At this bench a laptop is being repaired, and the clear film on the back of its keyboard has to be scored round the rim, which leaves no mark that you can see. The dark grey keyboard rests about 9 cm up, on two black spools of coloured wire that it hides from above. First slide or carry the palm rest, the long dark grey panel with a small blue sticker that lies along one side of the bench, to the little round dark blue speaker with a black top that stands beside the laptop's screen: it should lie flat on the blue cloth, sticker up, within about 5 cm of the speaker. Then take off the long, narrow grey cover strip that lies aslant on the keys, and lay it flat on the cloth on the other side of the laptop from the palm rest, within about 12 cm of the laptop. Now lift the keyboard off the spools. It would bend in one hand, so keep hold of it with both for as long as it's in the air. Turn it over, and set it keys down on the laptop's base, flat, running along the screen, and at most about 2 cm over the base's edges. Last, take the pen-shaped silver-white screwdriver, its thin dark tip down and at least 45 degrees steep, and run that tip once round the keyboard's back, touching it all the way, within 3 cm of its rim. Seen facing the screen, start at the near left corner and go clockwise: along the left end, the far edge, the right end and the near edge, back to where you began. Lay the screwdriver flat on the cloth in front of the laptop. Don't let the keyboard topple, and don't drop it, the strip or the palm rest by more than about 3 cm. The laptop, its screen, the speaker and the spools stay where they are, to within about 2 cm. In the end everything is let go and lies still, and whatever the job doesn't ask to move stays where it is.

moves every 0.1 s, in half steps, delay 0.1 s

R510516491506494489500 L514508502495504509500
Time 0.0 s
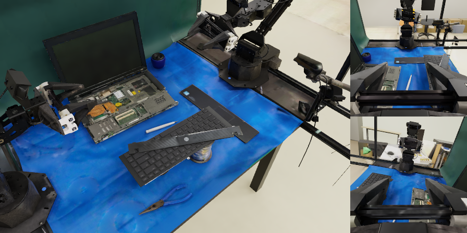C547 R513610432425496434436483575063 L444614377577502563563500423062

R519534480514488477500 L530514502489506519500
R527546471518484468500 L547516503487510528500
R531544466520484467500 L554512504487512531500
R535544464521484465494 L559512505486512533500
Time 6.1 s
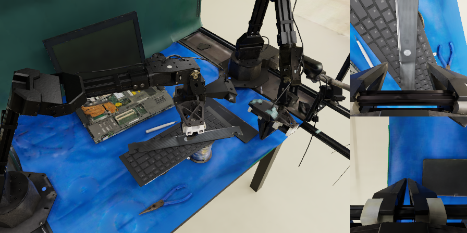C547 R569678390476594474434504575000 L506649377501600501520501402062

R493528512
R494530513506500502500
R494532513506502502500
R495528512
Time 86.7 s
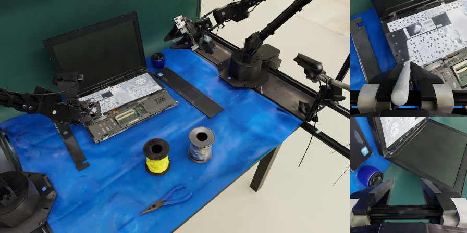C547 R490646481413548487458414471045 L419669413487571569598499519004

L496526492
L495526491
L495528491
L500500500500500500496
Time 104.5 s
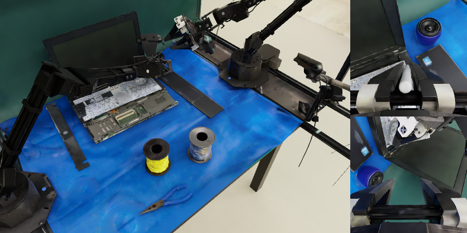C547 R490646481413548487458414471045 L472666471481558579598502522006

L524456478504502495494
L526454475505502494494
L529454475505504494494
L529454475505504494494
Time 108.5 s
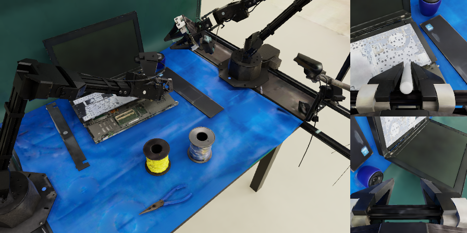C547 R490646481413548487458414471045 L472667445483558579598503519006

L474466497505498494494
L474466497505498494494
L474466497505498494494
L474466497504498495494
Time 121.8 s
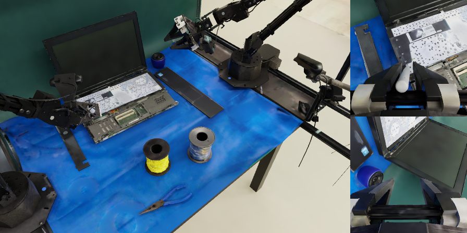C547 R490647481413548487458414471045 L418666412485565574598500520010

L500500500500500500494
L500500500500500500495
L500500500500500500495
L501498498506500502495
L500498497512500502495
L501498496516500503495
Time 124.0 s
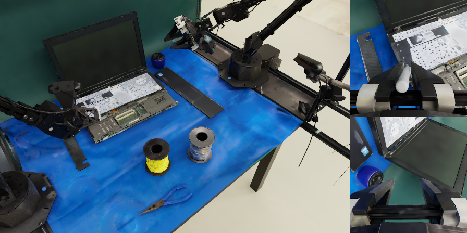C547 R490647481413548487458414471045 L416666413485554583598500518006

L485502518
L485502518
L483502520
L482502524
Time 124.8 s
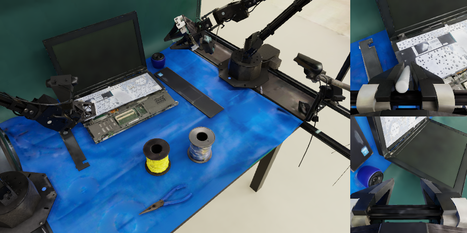C547 R490647481413548487458414471045 L412667419484554582598501519006

L482500524
L482500524
L482500524
L481500526
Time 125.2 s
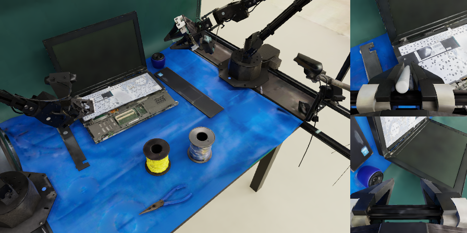C547 R490647481413548487458414471045 L411667422484555582598501518006

L482500524
L480500525
L481500523
L482500524
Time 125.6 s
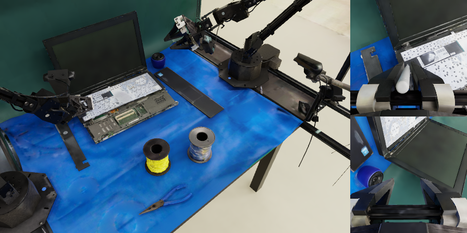C547 R490647481413548487458414471045 L408667425484555582598501518006

L484498526
L485498527
L484496528
L487498525
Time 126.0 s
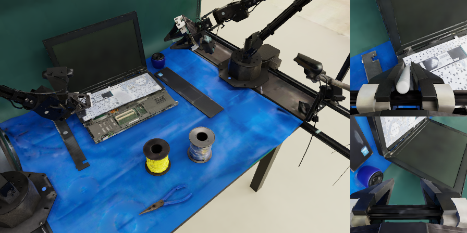C547 R490647481413548487458414471045 L406667429484555582598501519006

L496498520
L506496518
L516496516
L521496515
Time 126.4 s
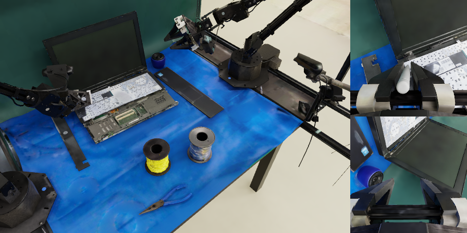C547 R490647481413548487458414471045 L406667431483555582598501520006

L527494515
L528496513
L530494514
L530494514
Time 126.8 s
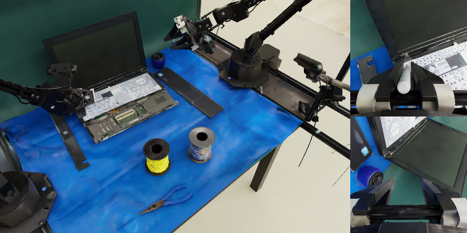C547 R490647481413548487458414471045 L409667433482555581598501521006

L530494517
L530494517
L530494517
L530494517
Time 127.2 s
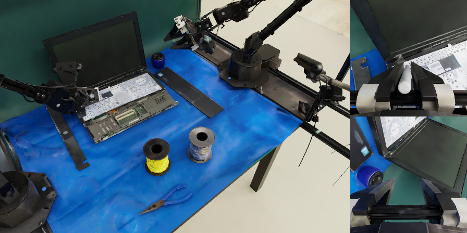C547 R490647481413548487458414471045 L412667434482555581598501521006

L530494517
L529492519
L524494515
L524494515
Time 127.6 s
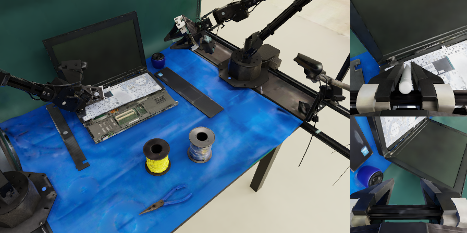C547 R490647481413548487458414471045 L415667436482555581598501521006

L526492516
L528492516
L530492517
L532490518
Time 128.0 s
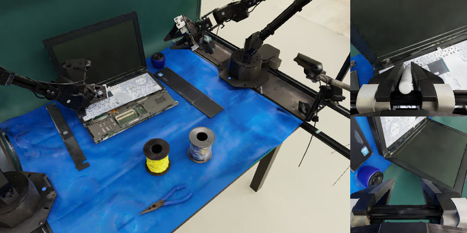C547 R490647481413548487458414471045 L418667438482555581598502521006

L530492517
L530490520
L529490519
L530490520
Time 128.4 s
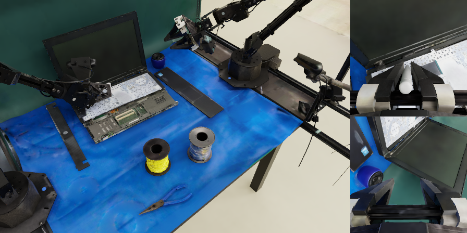C547 R490647481413548487458414471045 L421667440482556581598502521006

L530490517
L528490516
L527488517
L527488517
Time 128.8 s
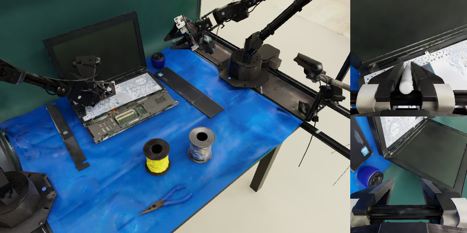C547 R490647481413548487458414471045 L424667442482556581598502521006

L530488517
L530488520
L530488520
L530486520
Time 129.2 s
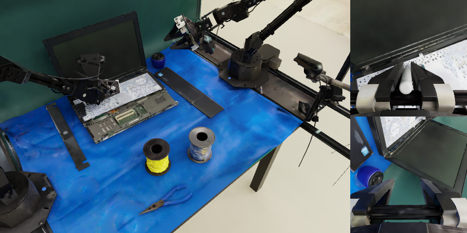C547 R490647481413548487458414471045 L428667445482556581598502521006

L530486517
L530484517
L530484520
L530484520
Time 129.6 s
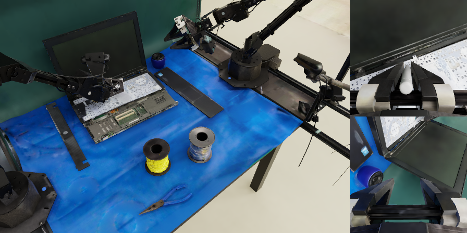C547 R490647481413548487458414471045 L431667446482556581598502521006

L527486517
L527486517
L527484517
L530484520
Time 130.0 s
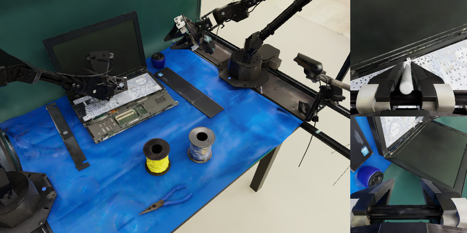C547 R490647481413548487458414471045 L434667449482556581598502521006

L530484520
L530482520
L529482519
L530482520
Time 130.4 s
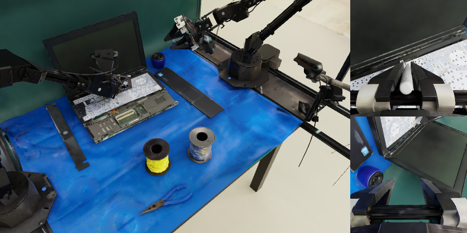C547 R490647481413548487458414471045 L438667451482556581598502521006

L530482520
L530482520
L532482518
L527480517
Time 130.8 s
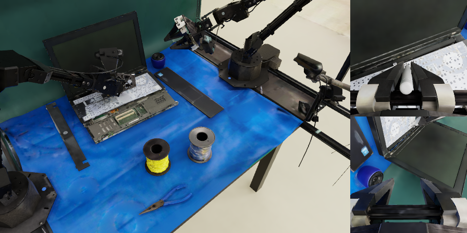C547 R490647481413548487458414471045 L441667453481556581598502521006

L528478516504502495494
L527480517
L530478520
L532478521
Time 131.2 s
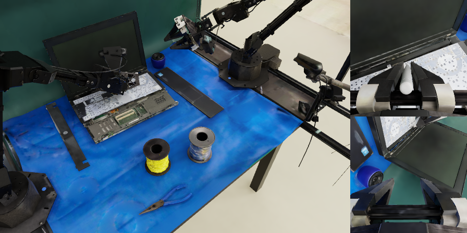C547 R490647481413548487458414471045 L444667455482556581598502521006

L530478520
L530478520
L530476520
L533476520
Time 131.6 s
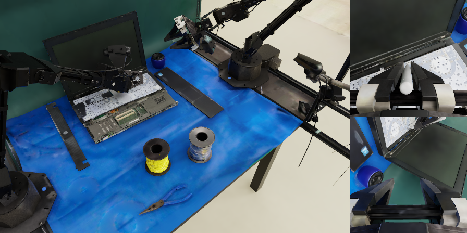C547 R490647481413548487458414471045 L447667457481556581598502521006

L533476520504502495494
L530476520504502495494
L527476517504502495494
L526474519505500497494
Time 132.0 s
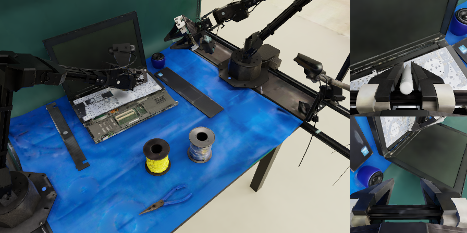C547 R490647481413548487458414471045 L450667459482556580598502521006

L530474520505502497494
L532474518504502495494
L530474520504502495494
L530472520504502495494
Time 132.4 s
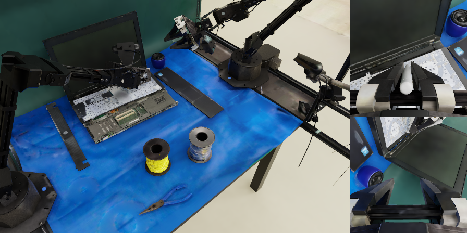C547 R490647481413548487458414471045 L454667461481556580598503521006

L532472521504502495494
L532472521505502494494
L532470521507502495494
L530470520505502497494
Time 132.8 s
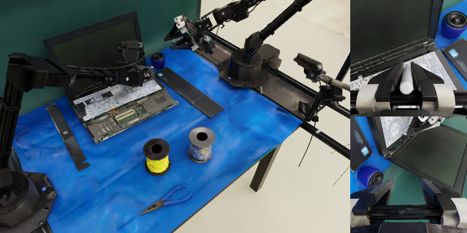C547 R490647481413548487458414471045 L457667464481556580598503521006

L530470520504502495494
L529468519505502494494
L529470519505500494494
L529468519505500494494
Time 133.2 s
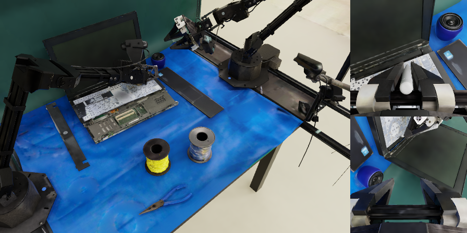C547 R490647481413548487458414471045 L460667465481556580598503521006

L530466520505502494494
L530468520507502495494
L532466521507502495494
L532464521505502497494
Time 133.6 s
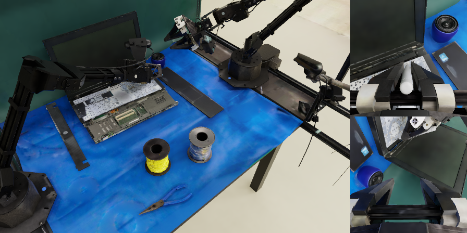C547 R490647481413548487458414471045 L463667468481556580598503521006

L532466521504502495494
L532464521505502494494
L527466517505502494494
L527464517505502494494
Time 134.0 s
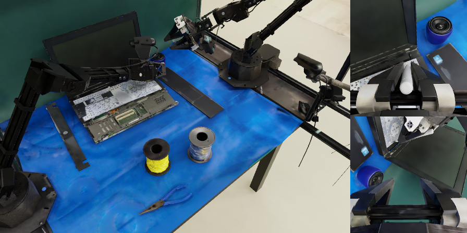C547 R490647481413548487458414471045 L466667470481557580598503521006

L529464519505502494494
L532464518507502495494
L532464518507502495494
L532462518507502495494
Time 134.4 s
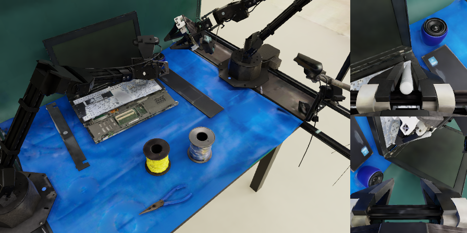C547 R490647481413548487458414471045 L469667472480557580598504521006

L526462516506502492494
L523462504506502492494
L521462494505504494494
L523458488505504494494
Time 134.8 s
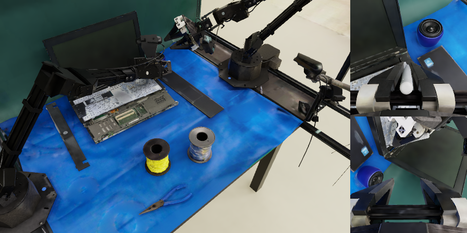C547 R490647481413548487458414471045 L471667472481556580598503521006

L524458484505502494494
L523460485505502494494
L524460484505502494494
L528458479505504491494
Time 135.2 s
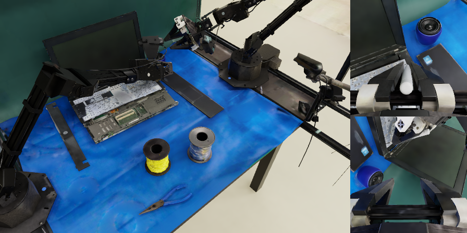C547 R490647481413548487458414471045 L472667470480556581598504521006

L529460477505504491495
L532460474504504493495
L532460474504504493495
L531462479504504493495
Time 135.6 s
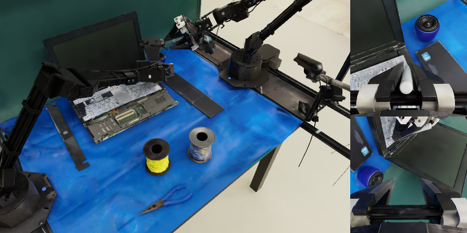C547 R490647481413548487458414471045 L474667467480556581598504521006

L529462480504504493495
L529462477504502493495
L532464474504502493495
L534464471504504493495
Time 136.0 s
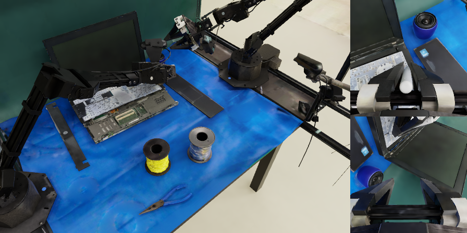C547 R490647481413548487458414471045 L475666465480555581598505522005

L534466471504504493495
L533466473502504491495
L533466473502504491495
L534468471502504491495
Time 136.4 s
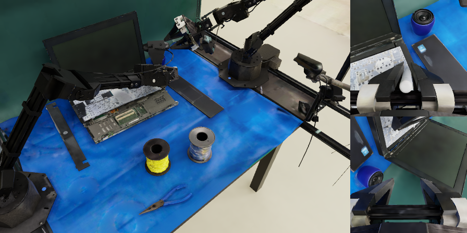C547 R490647481413548487458414471045 L477666462479555581598505522005

L534468471504504493495
L536468470504504493495
L536468470504504493495
L537470468502504491495
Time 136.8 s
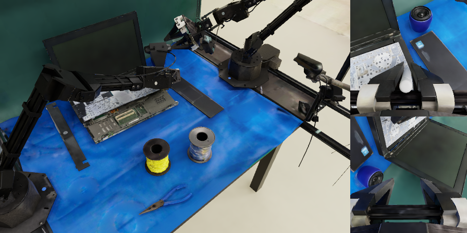C547 R490647481413548487458414471045 L479666459479555581597504522005

L534470468502504491495
L534470468502504491495
L520472475502504491495
L509472479502504491495
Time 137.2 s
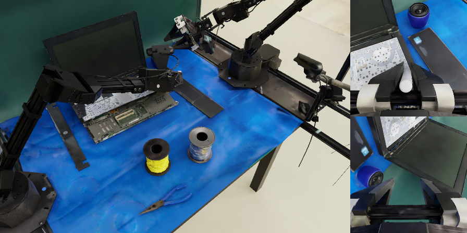C547 R490647481413548487458414471045 L481666455479555581597504522005

L500474484501504493495
L493474489501504493495
L489476491502502494495
L488478495502500494495
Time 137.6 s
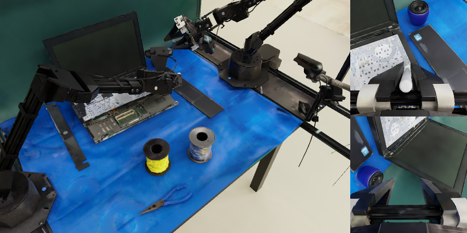C547 R490647481413548487458414471045 L480666453482555582598503520005

L485478496
L482478493
L480478493
L478482492
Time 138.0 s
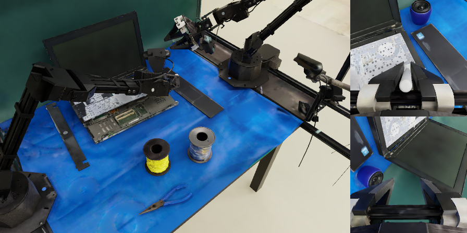C547 R490647481413548487458414471045 L478666451482554582598503519005

L477482494499500494496
L475482495
L473482495499498494496
L473484498499496494496
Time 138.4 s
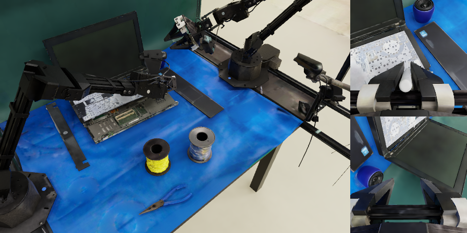C547 R490647481413548487458414471045 L475666449484555582598503518005

L473484498501496496496
L471486497
L470486496
L470484496
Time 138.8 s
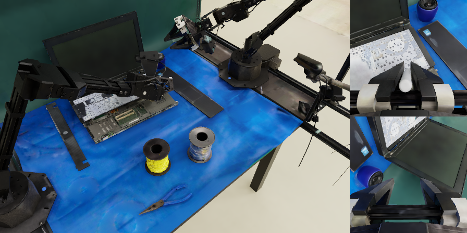C547 R490647481413548487458414471045 L473666447483554582598502518005

L468486494
L468488494499496494496
L467488496499496494496
L467490496
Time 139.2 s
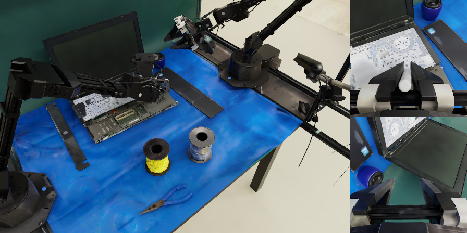C547 R490647481413548487458414471045 L470665445484554582598502518005

L467490496
L468490497
L466490497
L467492496
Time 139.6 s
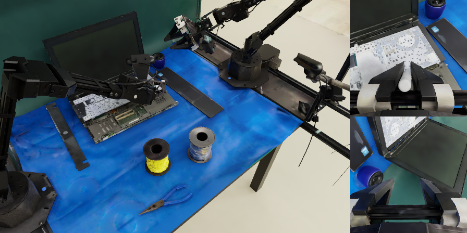C547 R490647481413548487458414471045 L467665443484554583598501518005

L465494495
L463492495
L463494495
L465494495
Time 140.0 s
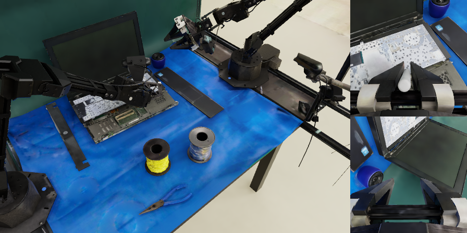C547 R490647481413548487458414471045 L464665441484554583598501518005

L464496493
L464496493
L464496493
L465498495
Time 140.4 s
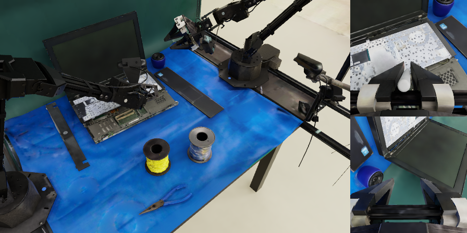C547 R490647481413548487458414471045 L461666439485554583598501518005

L465498495
L464498493
L464498493
L465498492
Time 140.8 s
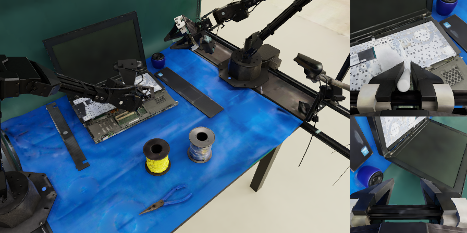C547 R490647481413548487458414471045 L457666436485554583598501518005

L462500492
L462500492
L464500491
L462502492
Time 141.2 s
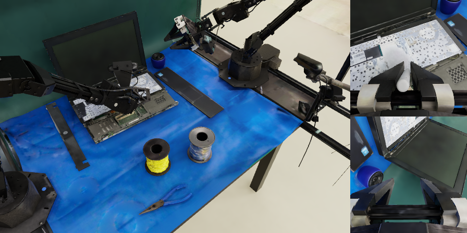C547 R490647481413548487458414471045 L455666434485554583598501518005

L464504491
L465504492
L465504492
L464504491
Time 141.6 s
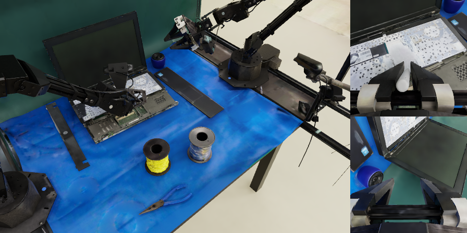C547 R490647481413548487458414471045 L452666432485554583598500518005

L462504489496494499496
L462504489
L461506488
L462506489
